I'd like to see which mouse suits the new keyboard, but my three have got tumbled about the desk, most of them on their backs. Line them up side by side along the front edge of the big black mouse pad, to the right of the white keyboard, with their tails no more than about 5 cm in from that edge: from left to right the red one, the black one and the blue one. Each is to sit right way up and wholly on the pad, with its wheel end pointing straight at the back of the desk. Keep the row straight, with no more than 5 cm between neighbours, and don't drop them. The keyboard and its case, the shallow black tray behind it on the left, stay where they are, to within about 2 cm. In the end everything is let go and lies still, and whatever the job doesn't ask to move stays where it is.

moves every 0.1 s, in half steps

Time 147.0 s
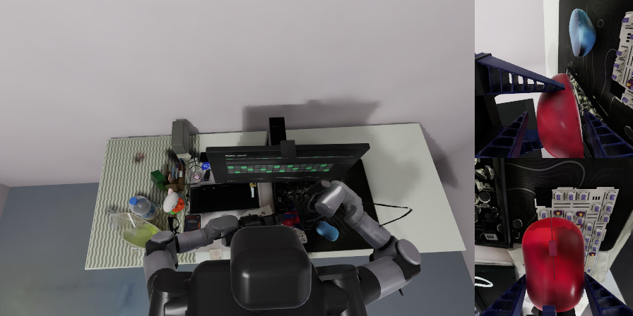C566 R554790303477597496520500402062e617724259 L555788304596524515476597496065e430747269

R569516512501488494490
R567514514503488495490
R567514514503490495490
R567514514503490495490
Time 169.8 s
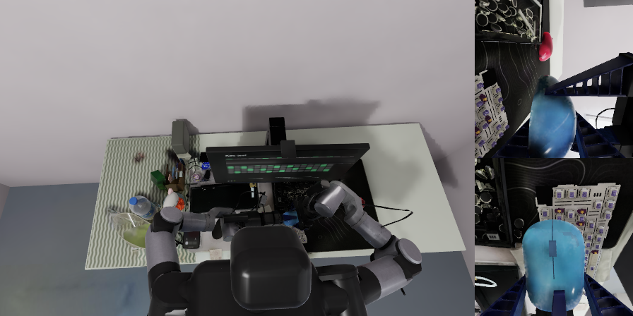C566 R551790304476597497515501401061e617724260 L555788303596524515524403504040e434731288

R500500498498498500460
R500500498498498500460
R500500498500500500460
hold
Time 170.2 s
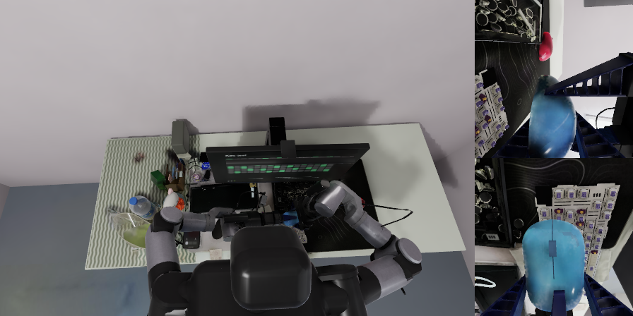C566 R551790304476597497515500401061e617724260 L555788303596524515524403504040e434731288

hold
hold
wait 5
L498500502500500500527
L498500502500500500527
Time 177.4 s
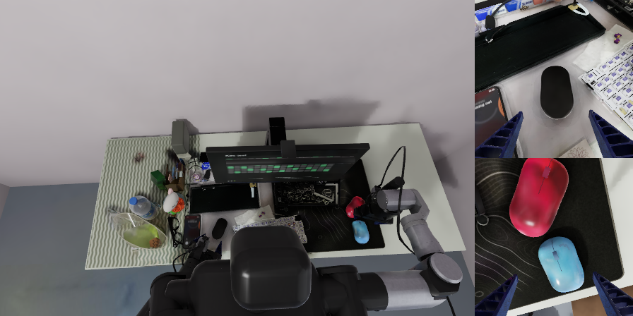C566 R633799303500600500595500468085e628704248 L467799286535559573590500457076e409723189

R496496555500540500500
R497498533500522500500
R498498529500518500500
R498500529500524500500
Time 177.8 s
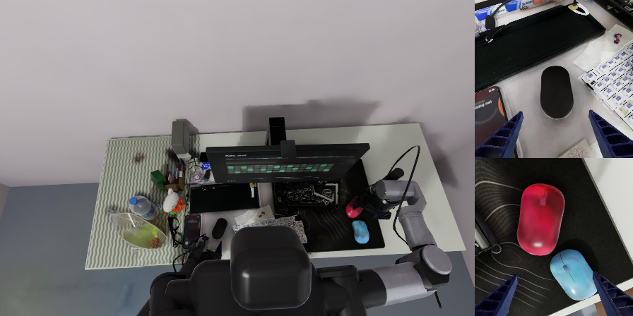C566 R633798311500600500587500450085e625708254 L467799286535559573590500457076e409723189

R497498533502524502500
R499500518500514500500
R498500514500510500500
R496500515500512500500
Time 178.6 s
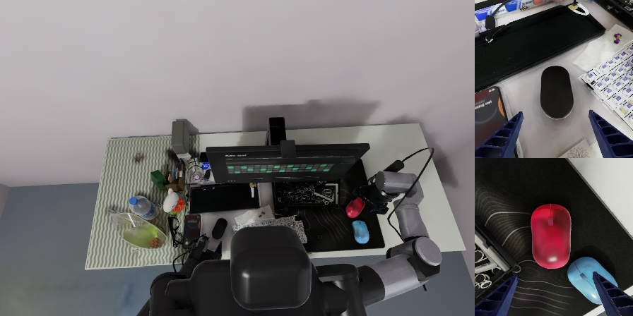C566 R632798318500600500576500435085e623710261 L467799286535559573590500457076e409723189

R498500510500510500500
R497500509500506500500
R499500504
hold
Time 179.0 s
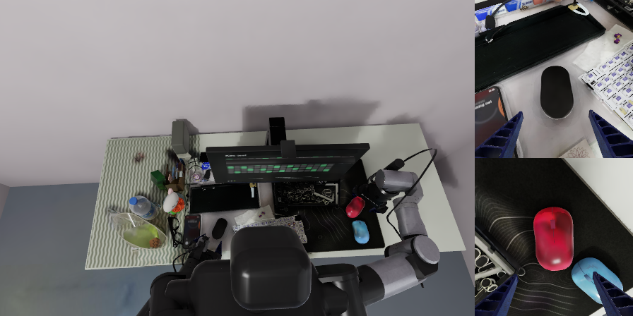C566 R632798320500600500573500432085e622711262 L467799286535559573590500457076e409723189

hold
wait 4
R500528500
R500554498
R497560496
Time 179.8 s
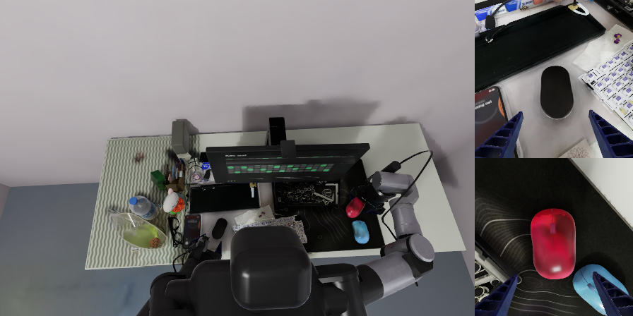C566 R632805319500600500574500432085e620714263 L467799286535559573590500457076e409723189

R500548500
R500538502
R500532500
R502528502
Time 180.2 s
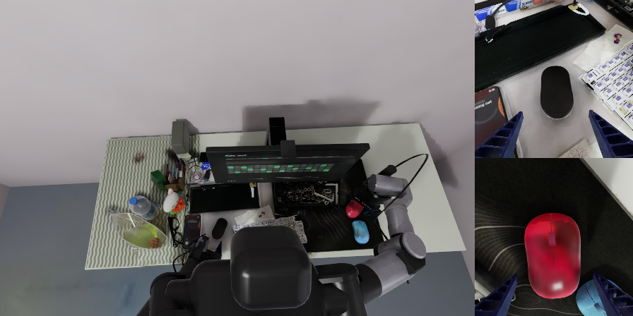C566 R632812319500600500574500432085e618718265 L467799286535559573590500457076e409723189

R500528502
R500516502500500500460
R500506500500500500460
R502500502500500500460
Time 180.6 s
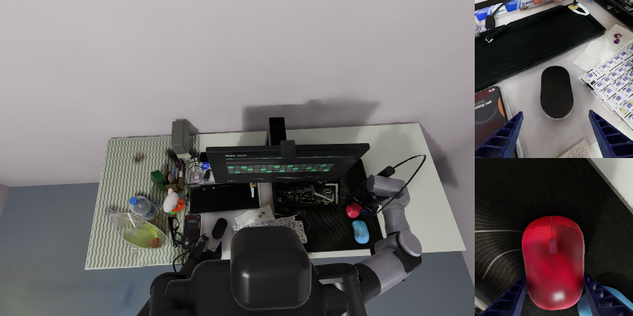C566 R632815319500600500574500432062e616720266 L467799286535559573590500457076e409723189

R500500502500500500460
R500500500500500500460
R500500500500500500460
R500480500
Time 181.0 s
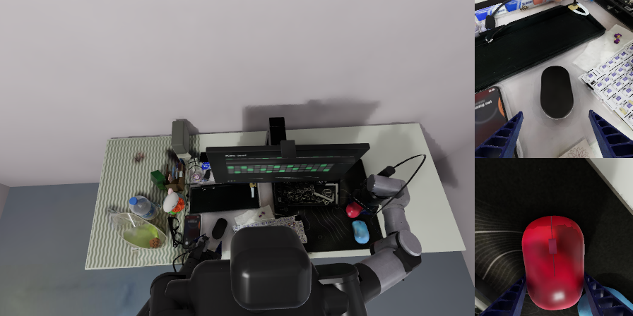C566 R632815319500600500574500432062e616720266 L467799286535559573590500457076e409723189

R500460500
R501428504
R499408504
R501440504
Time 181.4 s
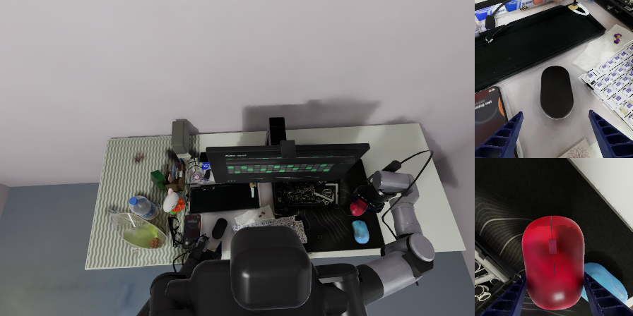C566 R632801319500600499574500432062e621713263 L467799286535559573590500457076e409723189

R500482502
hold
hold
hold
R473498484500490500490
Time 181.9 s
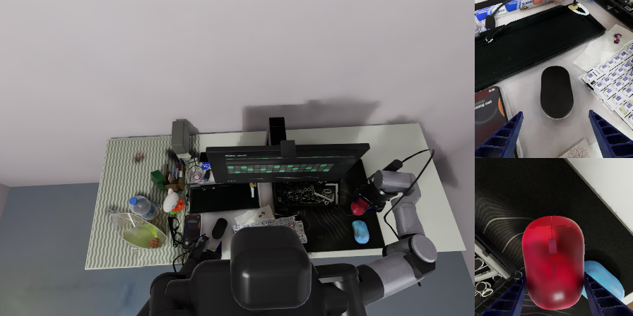C566 R632800319500600499574500432062e621712262 L467799286535559573590500457076e409723189

R449498467500478500490
R438498463502472500490
R440498463502472500490
R441498460500472500490
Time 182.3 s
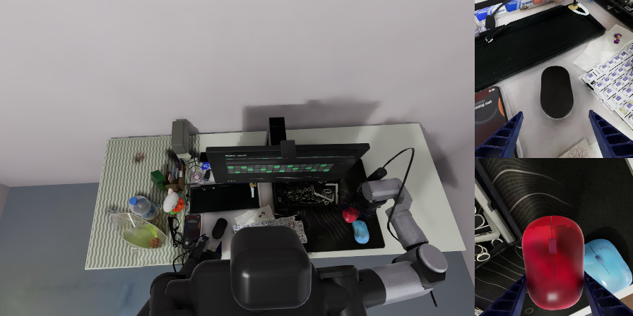C566 R619800311500600499585500448062e625710254 L467799286535559573590500457076e409723189

R441498460500472500490
R442498462500474500490
R442498462502474500490
R441498460502472500490
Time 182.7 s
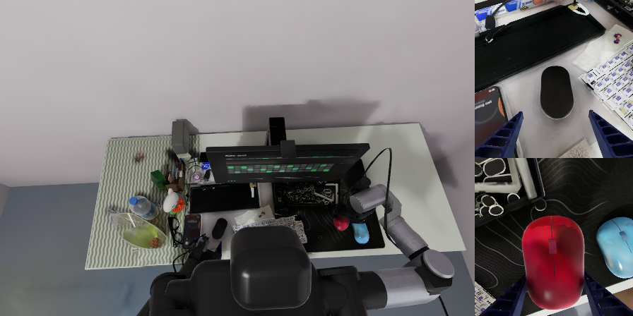C566 R607800303500600500594500465062e627707249 L467799286535559573590500457076e409723189

R441498458500472500490
R441498460500472500490
R441498458500472500490
R439502459500472500490e497518490
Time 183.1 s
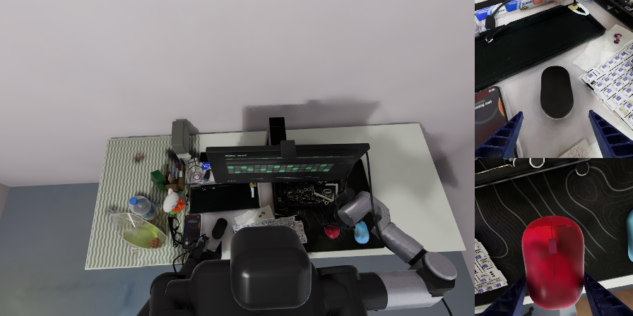C566 R595800295500600500599500484062e627707247 L467799286535559573590500457076e409723189

R441508458498470500490e495526493
R462506475498482502490
R482522489500486500490
R491538495502484500490
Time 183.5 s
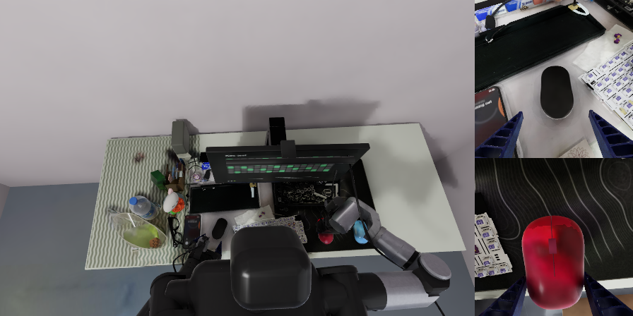C566 R589802290501600500600499497062e626711246 L467799286535559573590500457076e409723189

R489542492500486502490
R498534498500494500490
R500526500
R500522502
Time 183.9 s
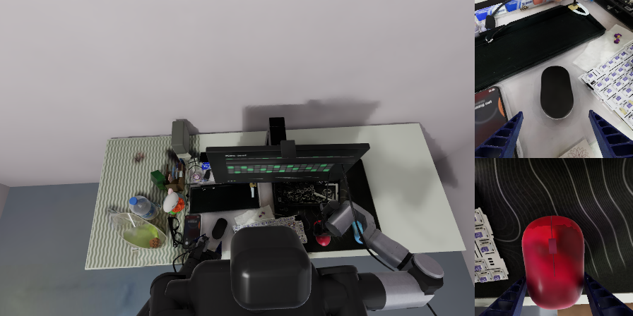C566 R588809289500600500600500503062e624715246 L467799286535559573590500457076e409723189

R500518502
R500514502
R500512502
R500514502
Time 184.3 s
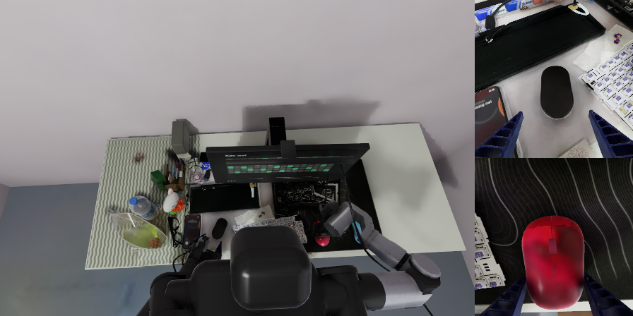C566 R588813289500600500600500503062e623717246 L467799286535559573590500457076e409723189

R500514502
R503512504
R503506504
hold
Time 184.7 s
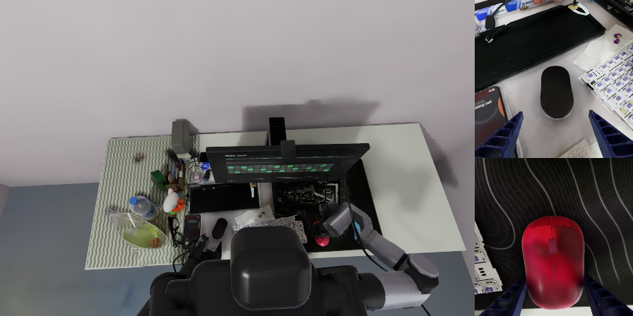C566 R588815289500600500600500503062e623718246 L467799286535559573590500457076e409723189

hold
hold
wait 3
R500500500500498500517 L508520513
R500500500500498500516 L516540526
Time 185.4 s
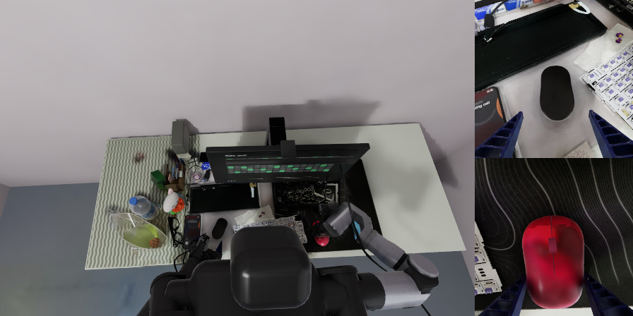C566 R588815290500600500600500503069e623718246 L468801288534559573591500458076e410725191

R500500500500500500514 L516544528
L514538524
R500472500 L511530519500498500500
R500442500 L511524517
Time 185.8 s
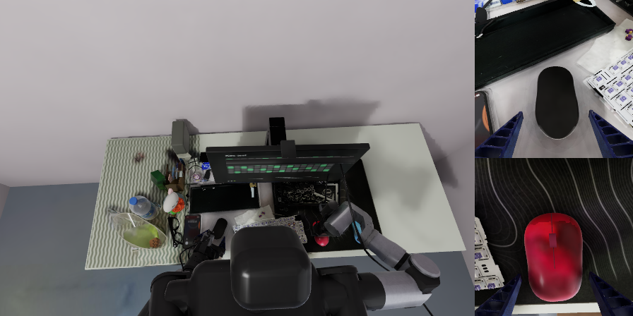C566 R588813289500600500600500503077e623717246 L470808292534558574591500458076e412733195

R500426502 L508524515
R498428500 L508522515
R500458500 L505512507500502500460
R500486500 L502504502500502500460
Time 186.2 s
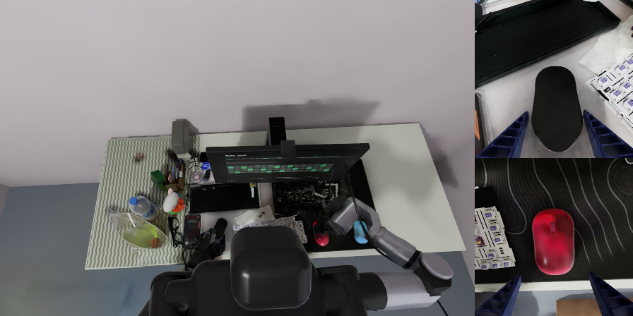C566 R588800290500600500600500503077e626709247 L471812295534559574591500459063e414736197

R499498496 L502500500500500500460
L502500500500500500460
L502500500500500500460
L500500500500500500460
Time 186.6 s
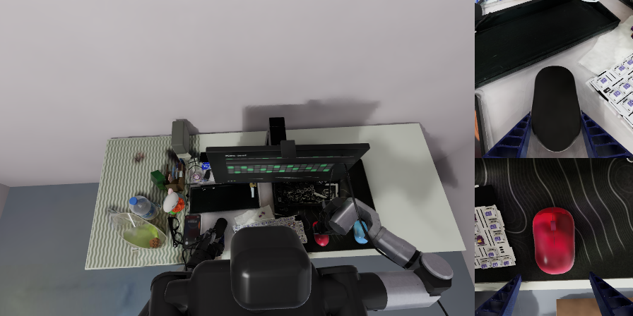C566 R588800290500600500600500503077e626709246 L471812295534558574591500458053e414736197

L500480500
L500460500
L504452499
L504460499
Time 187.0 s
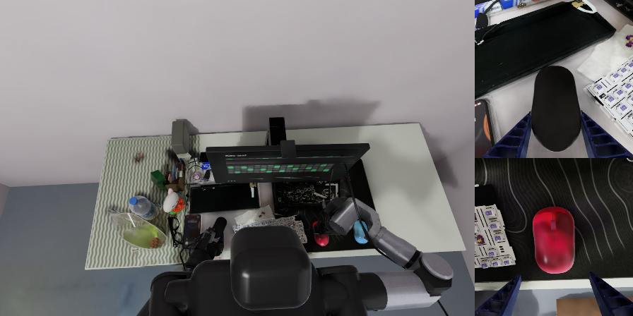C566 R588800290500600500600500503077e626709246 L471805295534559574591500459053e411733197

L502468500
L502474500
L502478500
L502482500
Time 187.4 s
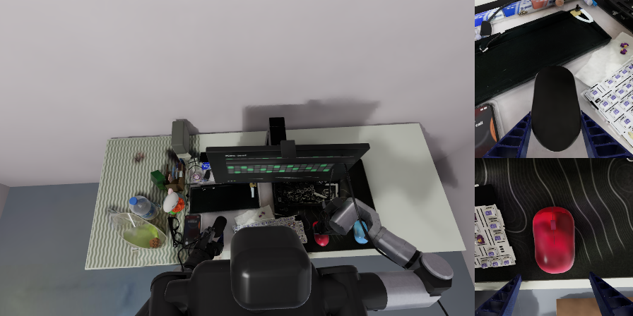C566 R588800290500600500600500503077e626709246 L471800295534559574591500458053e409732197

L500486500
L500488500
L500488500
L500488500
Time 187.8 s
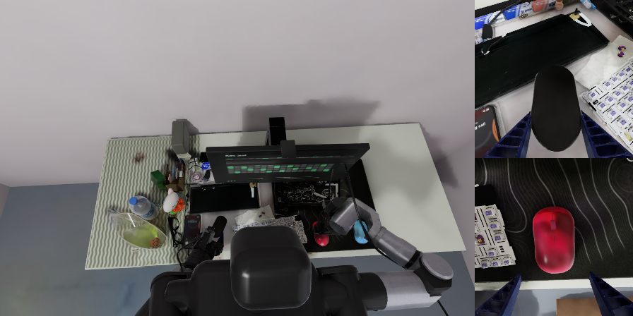C566 R588800290500600500600500503077e626709246 L471798295534559574591500458053e408731197

L500490500
L500494502
L498496502
hold
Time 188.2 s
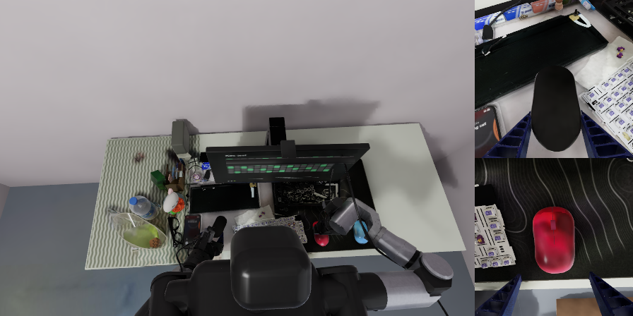C566 R588800290500600500600500503077e626709246 L471797294534559574591500458053e408730197

hold
hold
R498492502498510500500 L517492504494498485490
R497484505494518503500 L535488503487498470490
R498482510495520505500 L543482506489498465490
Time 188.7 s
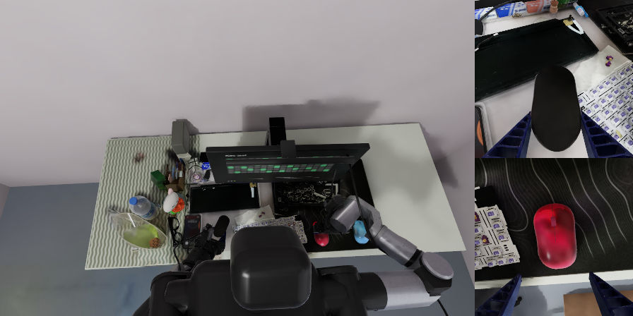C566 R587798289498600497600502495077e626709247 L476796295541558571590484460053e405730200

R500482512497522505500 L543484506486498464490
R500482510497522505500 L543486504484498464490
R500480510496522503500 L541486504487498466490
R501480508494522503500 L543486502485498466490
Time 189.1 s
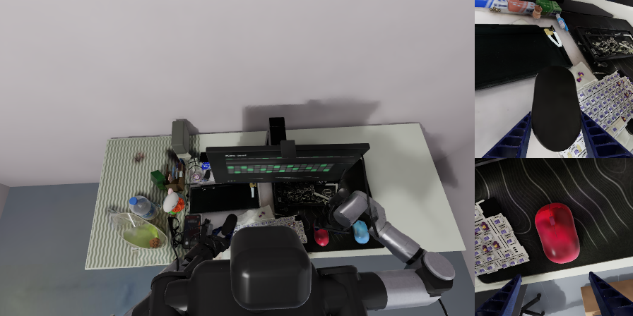C566 R586794290494600494598504479077e627708248 L485792295554552566583456466053e402731207

R500480510495522505500 L543490502481498466490
R501482510496522503500 L543488504479498469490
R500482510496522503500 L543488504479498469490
R500480510497522505500 L543486504479500469490
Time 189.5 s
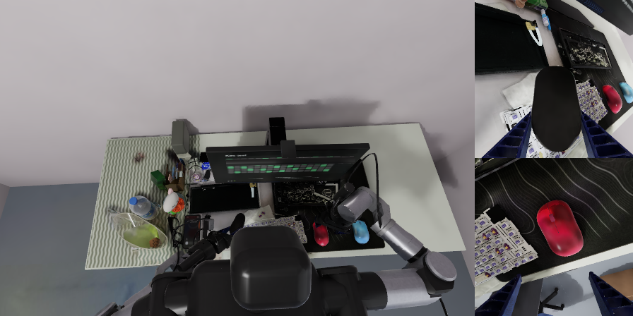C566 R586790292490599491593506464077e627707248 L494790296565548559570433476053e399733215

R500480510497522505500 L541490502477500469490
R499482508494522503500 L541490504475498471490
R499482508494522503500 L543490502474498474490
R500480512497522505500 L545488501474500474490
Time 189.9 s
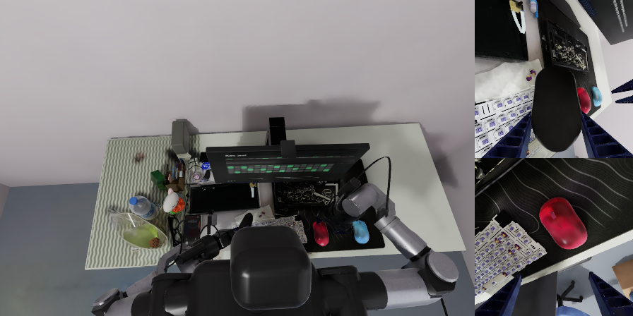C566 R585787293486598490587507451077e627706249 L501788296573544552556418490053e398735224

R501480510495522505500 L543488504474500474490
R499482508495524505500 L541490504472500476490
R497484509496524503500 L541492502470500476490
R497484509496522503500 L543492502470498476490
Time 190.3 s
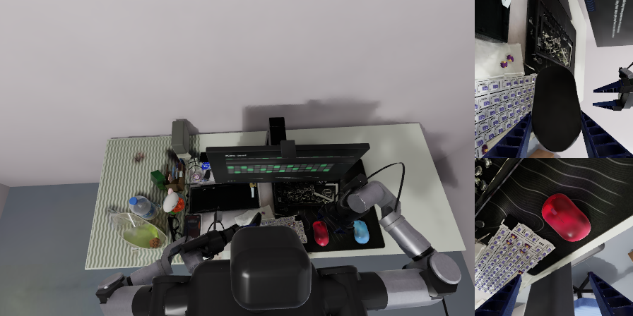C566 R584783294481598489577507437077e627704248 L510785296581539544539408509053e398736235

R495484509495522505500 L543492504470498478490e511510547
R495486509495522505500 L543490504468500478490
R493486509495522505500 L541490504469500480490
R491488509495522505500 L541492502467500483490e517506548
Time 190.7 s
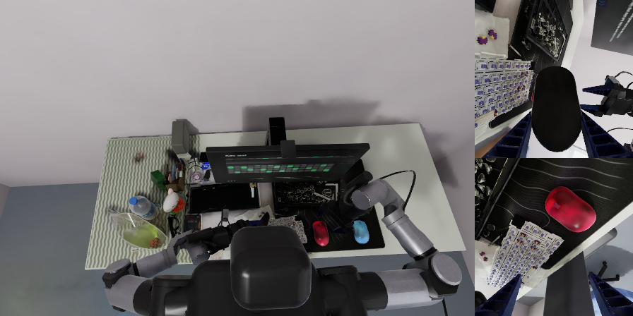C566 R583779296475596488564507424077e628704248 L520783297587535535523409534053e401737247

R491490509494522503500 L545492501467498481490
R489490508496522503500 L543494504467498483490
R485490510497522505500 L543494502465500483490
R483492509495522505500 L541494502465500485490e521476586
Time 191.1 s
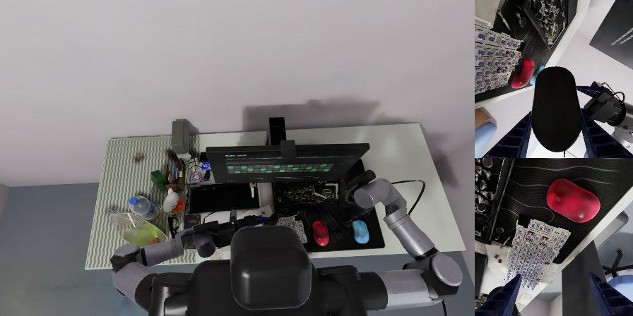C566 R580777297472595489553505415077e628703248 L528781297591531529511417555053e404736258

R483492511495522505500 L539498502468500487490
R481492511497522507500 L542496500466500487490
R481494511497522507500 L543496502466500489490e539476569
R481494509495522505500 L540496500464498489490
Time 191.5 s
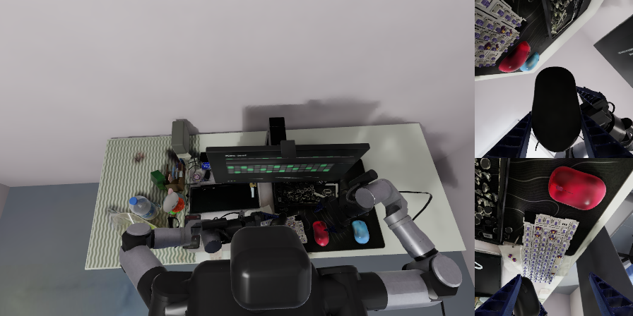C566 R577776298467594490538503407077e628704248 L536780298593528522502434575053e411731274

R479494509495522505500 L540496500464498489490
R479492511497520505500 L541496502464498491490
R479492509497520505500 L541498502466498491490
R481494509497522505500 L541498504464496491490
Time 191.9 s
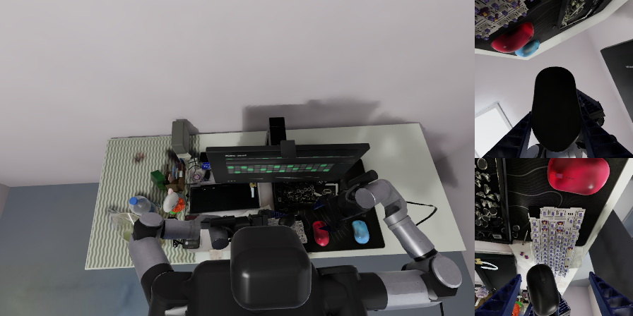C566 R573774300462592492520500402077e628705248 L546779298595526516495460592053e420729283

R481494509495522507500 L539500502465496493490
R487496506497512505500 L523498503481496497490
R494500503 L520500501483496496490
L524498500475496496490
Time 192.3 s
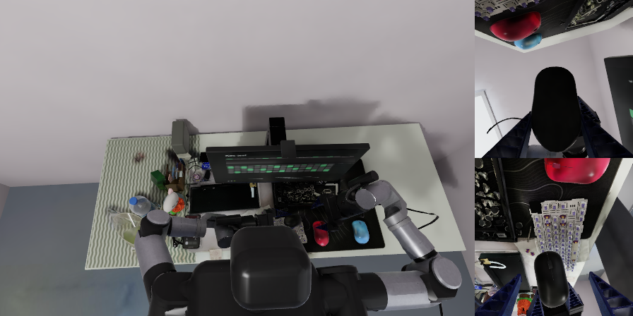C566 R571773301460591493513498401077e627705247 L551778299596526514491478597053e425730285

L525498502477498495490
L512500502490498498490
L510500500492498499490
L512500500488498498490
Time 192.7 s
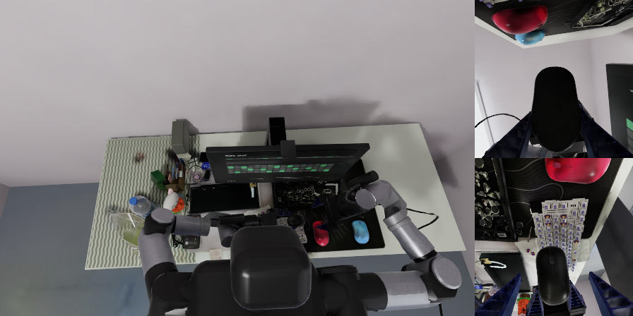C566 R571773301460591493513499401077e627705247 L554778299596526513489488599053e428730286

L514498502489498496490
L512500502491498497490
L510500499490500500490
L510500500490500500490
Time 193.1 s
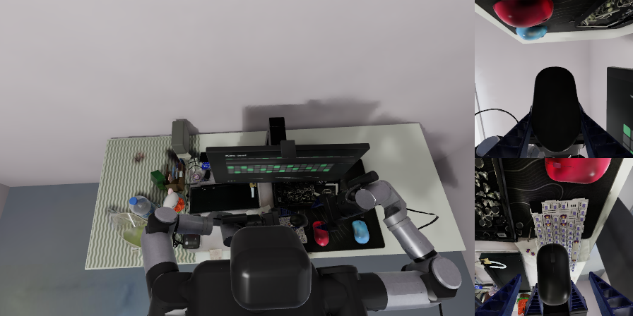C566 R571773301460591493513499401077e627705247 L557778299596525512488497599053e431730287

L510500500492500499490
L506500499
hold
hold
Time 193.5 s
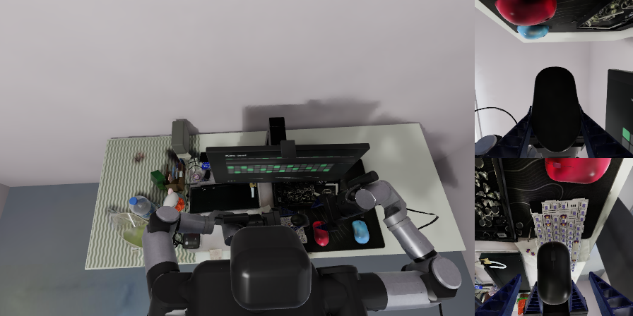C566 R571773301460591493513499401077e627705247 L558778299596525512488500599053e432730288

hold
R482510499
R467518497502500500500
R463518495
R477510497
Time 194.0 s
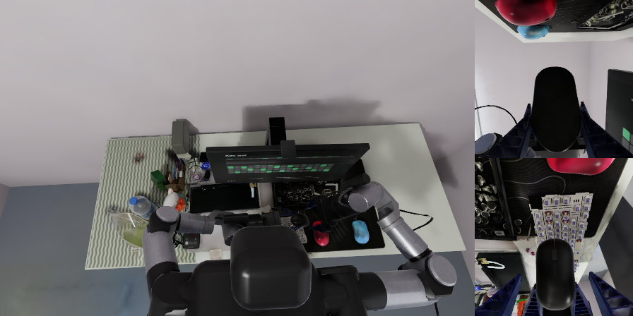C566 R565777301460591494513499401077e627708248 L558778299596525512488500599053e432730288

R483508496
R484510498
R483512496
R488508498
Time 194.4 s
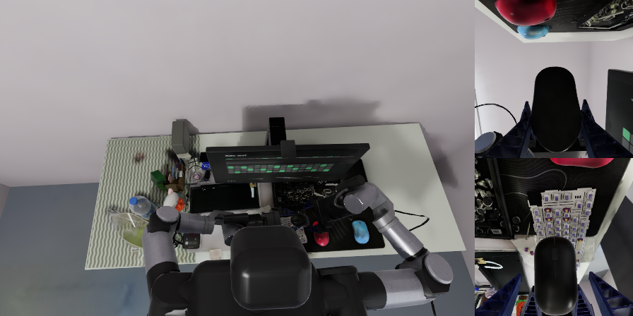C566 R563778301460591494513499401077e626710249 L558778299596525512488500599053e432730288

R491506497
R492506499
R490508500
R490508498
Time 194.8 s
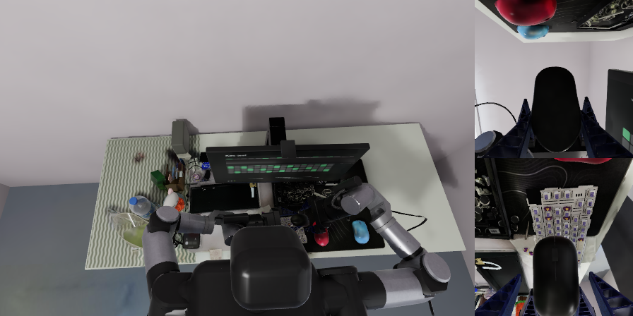C566 R561780300460591494513499401077e625711249 L558778299596525512488500599053e432730288

R490506498
R494502499502498500460
R498500500502498500460
R500500500500500500460
